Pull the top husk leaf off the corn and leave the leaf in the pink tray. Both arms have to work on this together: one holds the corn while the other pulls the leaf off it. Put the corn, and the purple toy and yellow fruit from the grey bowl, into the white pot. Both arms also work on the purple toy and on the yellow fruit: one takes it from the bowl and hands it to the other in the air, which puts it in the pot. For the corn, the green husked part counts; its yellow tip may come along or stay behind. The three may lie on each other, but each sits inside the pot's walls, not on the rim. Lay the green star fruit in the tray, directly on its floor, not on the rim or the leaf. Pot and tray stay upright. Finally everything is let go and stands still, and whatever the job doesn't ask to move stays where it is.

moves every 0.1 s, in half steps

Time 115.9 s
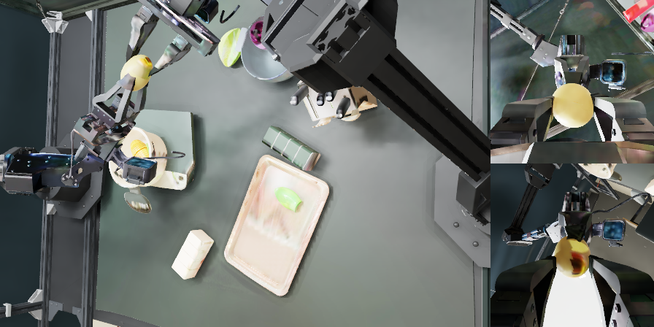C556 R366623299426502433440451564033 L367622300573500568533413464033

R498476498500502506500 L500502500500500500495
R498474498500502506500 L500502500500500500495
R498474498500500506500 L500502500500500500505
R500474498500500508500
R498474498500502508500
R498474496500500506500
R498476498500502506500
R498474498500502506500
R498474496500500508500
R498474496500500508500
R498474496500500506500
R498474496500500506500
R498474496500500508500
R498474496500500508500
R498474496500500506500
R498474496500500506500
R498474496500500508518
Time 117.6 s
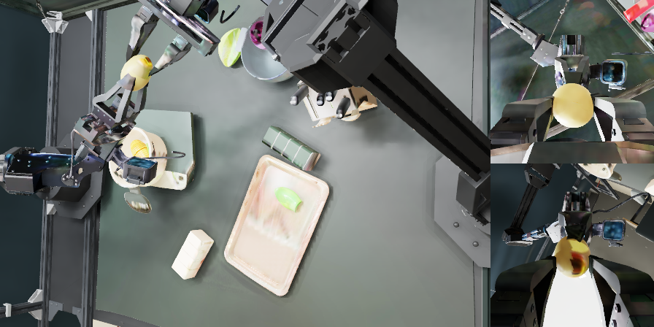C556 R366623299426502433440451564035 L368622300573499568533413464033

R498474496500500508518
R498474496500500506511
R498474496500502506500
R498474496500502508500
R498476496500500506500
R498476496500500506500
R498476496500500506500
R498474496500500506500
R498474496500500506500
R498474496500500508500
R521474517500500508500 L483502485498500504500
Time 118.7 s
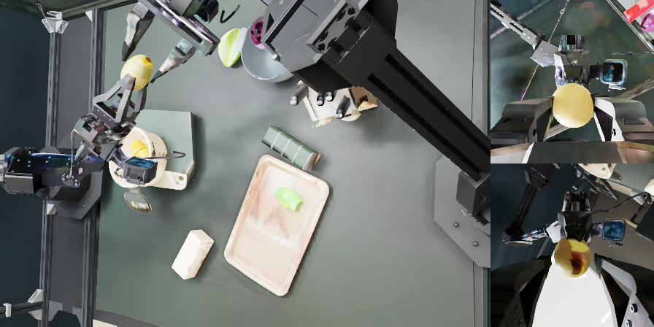C556 R366623299427502432440451564049 L367623300573500568533413464033

R542474538500502506500 L467502470496502508500
R535474524510496502500 L460498456487504517500
R520472497520488497500 L460498452479508527500
R500466464530480495500 L456500454475508531500
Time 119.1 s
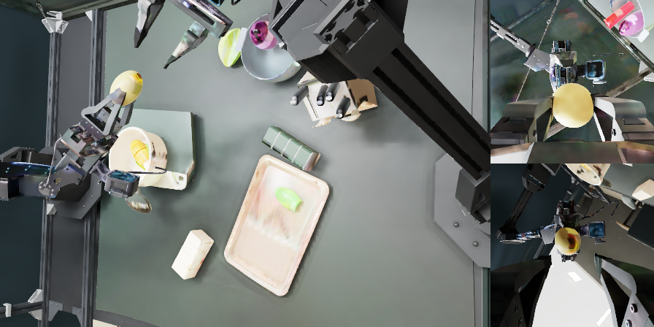C556 R371624304428507431437451561049 L361623295573512567542415468033

R492464450536476492500 L454504454474508533500
R492464450538474492495 L454506452472508533500
R496466454538472492495 L454508450471508531500
R500472466538474492495 L454504450471506529500
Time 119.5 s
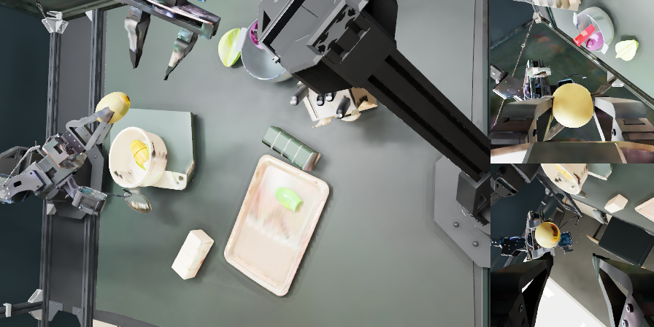C556 R371624298442531424423448537045 L351625287569540560562424479033

R503480472538474492500 L453502448469506531500
R505488478536474492500 L453502448469506531500
R507498482536474490500 L453504448469508531500
R510504490533474488500 L453508448470508533500
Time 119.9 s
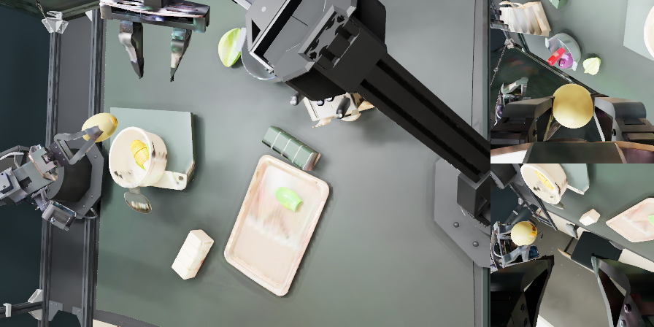C556 R373626296457552426415450514043 L341627279560563549576436489033

R514510493533474488500 L455508448472508533500
R516512499533474488500 L458510450472508533500
R518514505535474488500 L458512452472508533500
R521516511536472490500 L460514454472506533500
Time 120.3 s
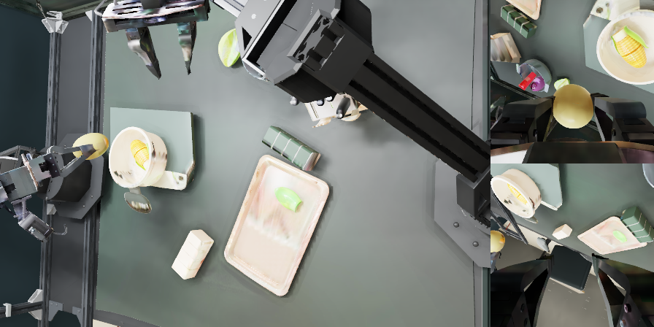C556 R378632298475570434409460492043 L332630271545582535588454495033

R523520517534472490500 L464516458472506533500
R525524523533474488500 L468520463472506535500
R527524529535474488500 L471524469474506535500
R528526535536472490500 L477530471474506535500
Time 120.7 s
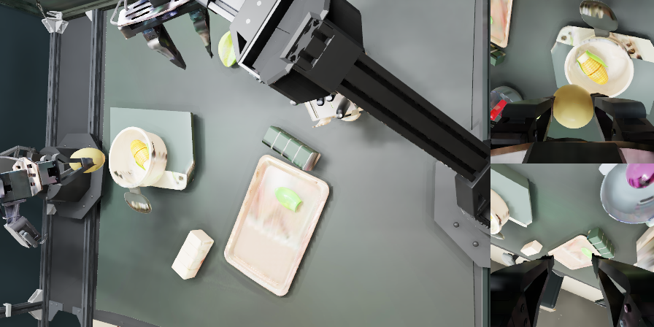C556 R384640305492585447408473471043 L325635266526594520596474497033

R530528541536472490500 L481532473472506535500
R530530545533474488500 L487534479472506533500
R530530547531476488500 L493534482474506533500
R517516531522482493500 L499524488481504523500
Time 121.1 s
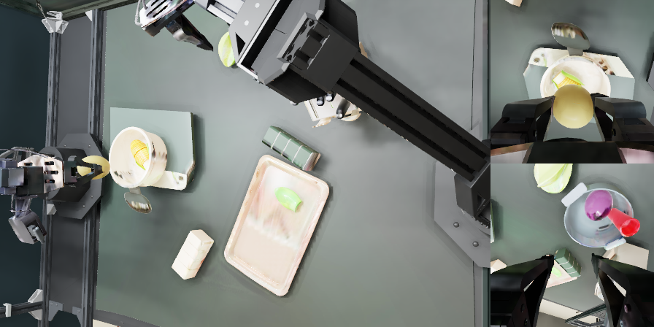C556 R391648315506593464412489455043 L321641263506600505600494496033

R515514527520484495500 L506524492487502513500
R515516527518484495500 L508526492490502506500
R515514527518486495500 L508528494494502504500
R511510520514488497500 L504526496494502504500
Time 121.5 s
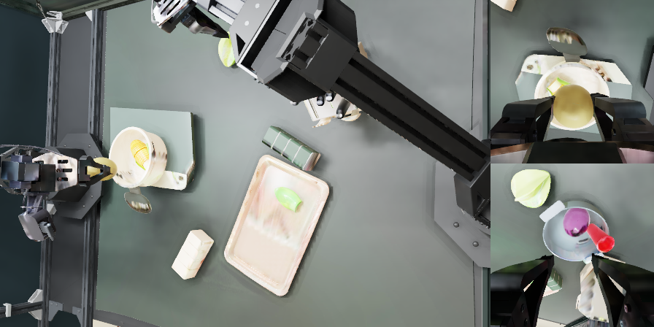C556 R394652320513596474415498448043 L321645263501600501600499497033

R504510510508492502500 L504516496496504504500
R498510498504496504500 L504508496
R496508496 L504504496
R496506494 L504504496
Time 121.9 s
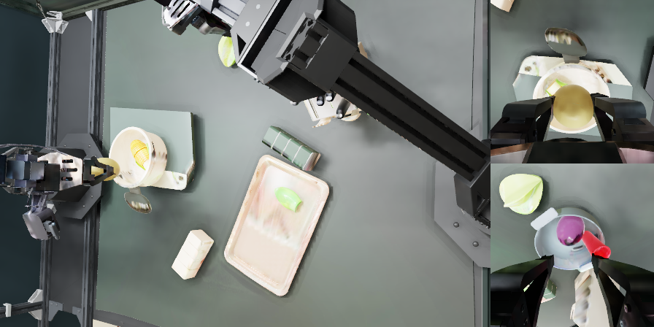C556 R395657322515596478416501446043 L321647262500600500600500496033

R494502494 L504504496
R494502496 L504502496
R496502496 L504502496
R496500496 L504502496
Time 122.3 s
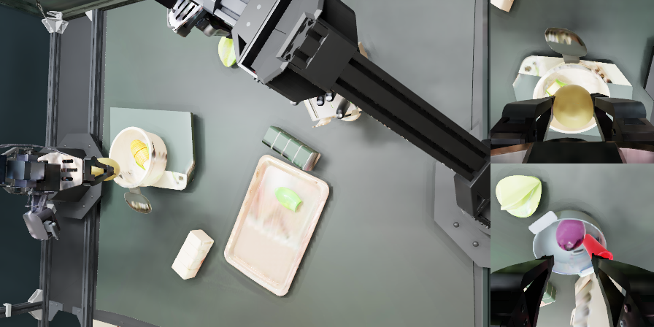C556 R395659322515596478416501446043 L321647262499600500600501496033

R496494496 L504502496
R494488496 L504502496
R496488496 L504502498
R496488496
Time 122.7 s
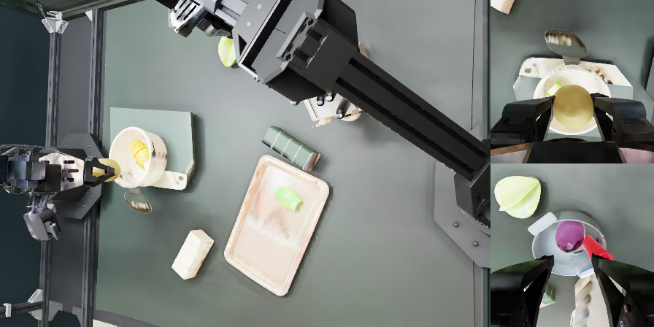C556 R395660322515596478416501446043 L321647262499600500600501495033

R496488496
R494488494
R494488494
R496488496
R496488496
R494488494
R494488494
R496488496
R494488494
R494500494 L498512500
R494510494 L496524500
R494514494 L496528498
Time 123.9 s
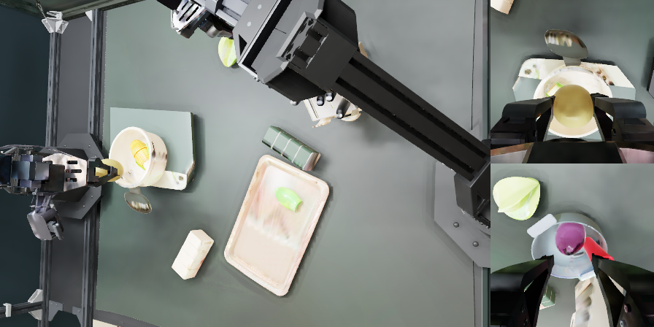C556 R395662322515597478416500446043 L322649262500600499600500495033

R494510496 L496522498
R494510494 L496518498
R494508494 L496518498
R496510494 L496520498
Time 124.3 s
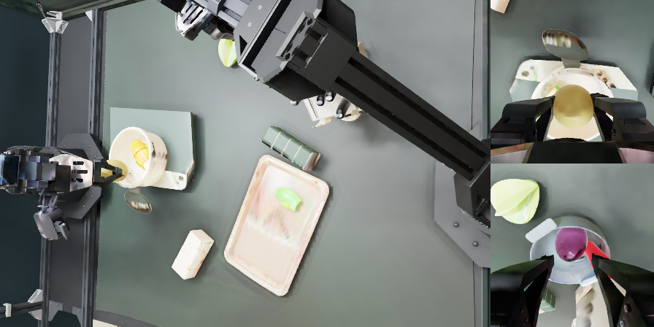C556 R395664322514597479416500445043 L321652262500600499600500495033

R494510494 L496520498
R494510494 L496520498
R494506494 L496514498
R494500494 L496510498
